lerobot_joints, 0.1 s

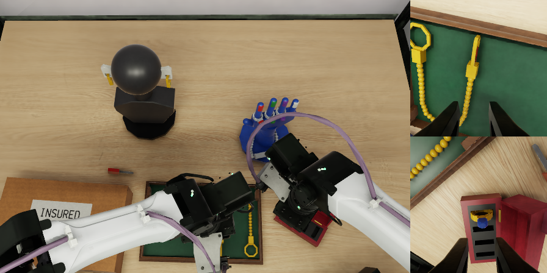R joints 33 78 49 -61 1 -18, 183 -194 81, 3 -2 -100, 77 -63 4, 24. L joints -63 103 71 -47 6 108, 145 -26 68, 0 -20 -98, -13 97 -20, 27. Camera 6 -1 871, 40 -1 -92, -1 -100 1
{"right_j1.pos": 33.0, "right_j2.pos": 78.3, "right_j3.pos": 49.5, "right_j4.pos": -60.5, "right_j5.pos": 1.3, "right_j6.pos": -17.8, "right_grip.pos": 26, "left_j1.pos": -63.2, "left_j2.pos": 102.9, "left_j3.pos": 70.5, "left_j4.pos": -46.9, "left_j5.pos": 5.9, "left_j6.pos": 107.5, "left_grip.pos": 29}

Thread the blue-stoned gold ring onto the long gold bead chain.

{"right_j1.pos": 33.0, "right_j2.pos": 78.3, "right_j3.pos": 49.5, "right_j4.pos": -60.5, "right_j5.pos": 1.3, "right_j6.pos": -17.8, "right_grip.pos": 26, "left_j1.pos": -66.5, "left_j2.pos": 105.8, "left_j3.pos": 73.9, "left_j4.pos": -49.2, "left_j5.pos": -1.4, "left_j6.pos": 109.2, "left_grip.pos": 28}
